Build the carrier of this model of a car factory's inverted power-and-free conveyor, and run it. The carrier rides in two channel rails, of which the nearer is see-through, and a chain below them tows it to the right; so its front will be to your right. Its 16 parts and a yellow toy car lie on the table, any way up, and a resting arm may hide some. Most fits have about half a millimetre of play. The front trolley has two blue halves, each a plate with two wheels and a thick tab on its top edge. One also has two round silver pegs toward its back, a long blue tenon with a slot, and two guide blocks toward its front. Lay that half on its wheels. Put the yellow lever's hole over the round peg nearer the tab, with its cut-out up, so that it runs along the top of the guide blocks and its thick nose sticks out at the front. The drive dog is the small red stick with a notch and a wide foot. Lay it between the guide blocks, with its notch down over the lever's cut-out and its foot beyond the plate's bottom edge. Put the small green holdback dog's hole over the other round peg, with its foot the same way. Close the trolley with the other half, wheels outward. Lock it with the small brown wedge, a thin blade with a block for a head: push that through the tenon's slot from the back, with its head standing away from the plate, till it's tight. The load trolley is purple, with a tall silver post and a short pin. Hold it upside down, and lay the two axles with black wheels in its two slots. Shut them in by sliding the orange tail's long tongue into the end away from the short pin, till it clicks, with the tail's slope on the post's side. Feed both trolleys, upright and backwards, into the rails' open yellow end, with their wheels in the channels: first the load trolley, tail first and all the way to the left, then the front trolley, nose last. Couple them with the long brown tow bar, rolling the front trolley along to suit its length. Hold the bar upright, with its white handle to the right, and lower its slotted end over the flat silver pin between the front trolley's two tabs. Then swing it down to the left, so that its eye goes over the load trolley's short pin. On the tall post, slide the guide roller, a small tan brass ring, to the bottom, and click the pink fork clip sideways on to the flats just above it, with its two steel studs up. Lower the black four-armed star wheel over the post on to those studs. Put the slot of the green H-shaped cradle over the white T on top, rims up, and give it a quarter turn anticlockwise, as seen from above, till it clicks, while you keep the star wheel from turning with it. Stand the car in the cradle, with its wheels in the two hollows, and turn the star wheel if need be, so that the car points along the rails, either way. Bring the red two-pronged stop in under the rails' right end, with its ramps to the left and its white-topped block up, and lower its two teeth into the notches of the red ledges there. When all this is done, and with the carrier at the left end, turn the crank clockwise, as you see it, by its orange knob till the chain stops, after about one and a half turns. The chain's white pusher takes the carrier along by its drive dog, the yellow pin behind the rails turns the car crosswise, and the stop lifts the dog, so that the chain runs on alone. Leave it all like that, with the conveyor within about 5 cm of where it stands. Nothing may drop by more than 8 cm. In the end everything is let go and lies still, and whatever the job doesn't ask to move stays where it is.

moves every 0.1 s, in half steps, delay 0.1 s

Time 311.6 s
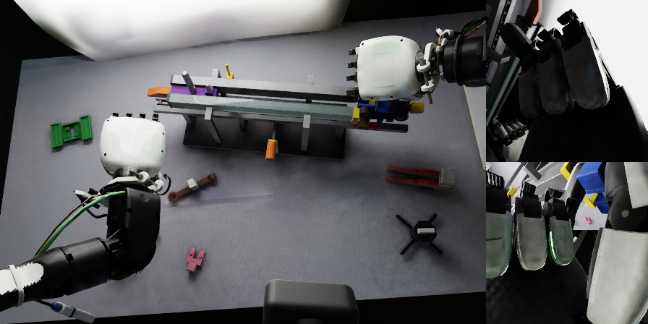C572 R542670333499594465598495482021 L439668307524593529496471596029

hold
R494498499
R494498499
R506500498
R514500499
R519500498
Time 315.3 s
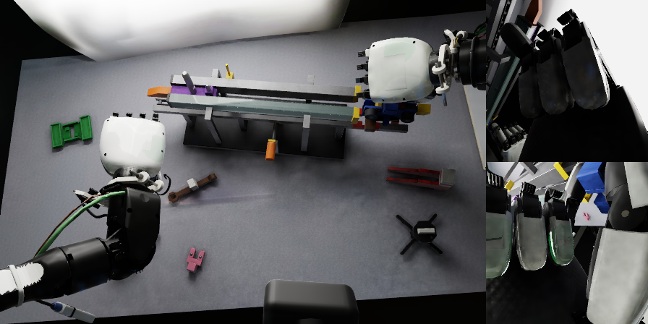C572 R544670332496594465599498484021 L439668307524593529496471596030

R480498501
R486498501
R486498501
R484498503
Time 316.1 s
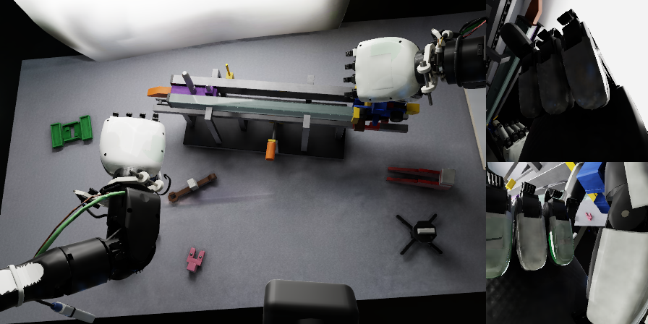C572 R540670332496594465599498485021 L439668307524593529496471596030

R484496503
R484496503
R484498503
R483498504
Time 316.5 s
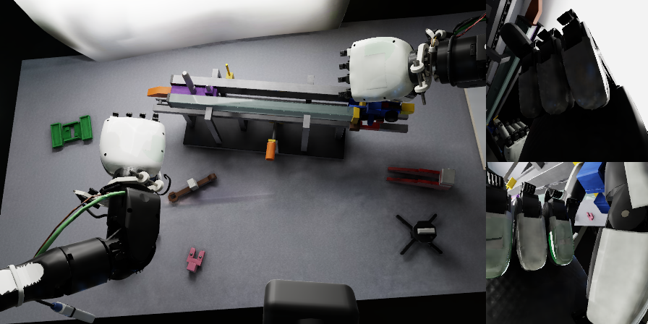C572 R538669332496594465599498484021 L439668307524593529496471596030

R480498504
R476498502
R471498503
R471498503
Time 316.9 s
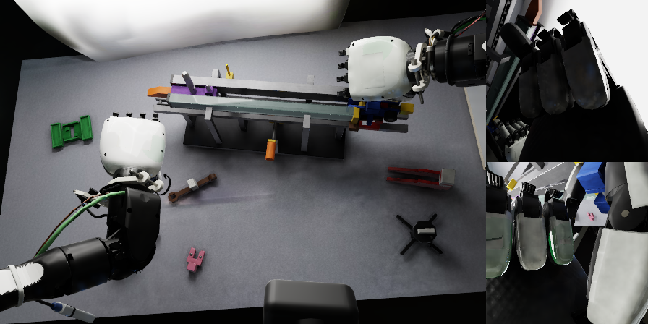C572 R538669332497593464599497484021 L439668307524593529496471596030

R500500500500500500490
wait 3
R491500502
R486500501
R481500502
R481500502
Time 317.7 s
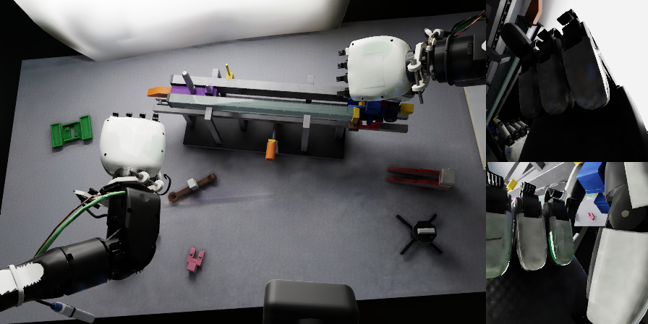C572 R538669332497593464599497483021 L439668307524593529496471596030

R477500503
R471500503501496502490
R467498504
R463498505
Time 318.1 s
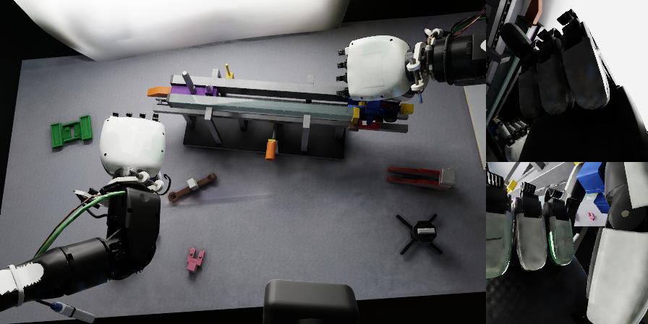C572 R537669332497593464599497483021 L439668307524593529496471596030

R500500500500500500490
hold
R496500501
R496500501
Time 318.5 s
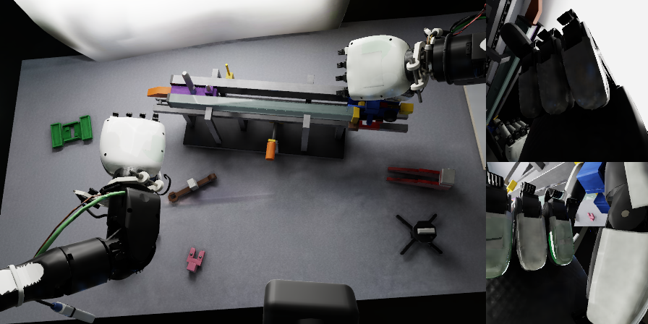C572 R537669332497593464599497483021 L439668307524593529496471596030

R496500501
R491500502
R485500504
R483500504
R478500505
R473500504
R469500507
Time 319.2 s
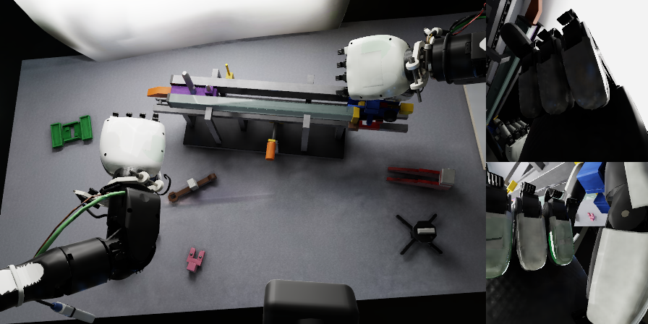C572 R537669332497593463598496483021 L439668307524593529496471596030

R464500506503496503490
R500500500500500500490
R500500500
hold
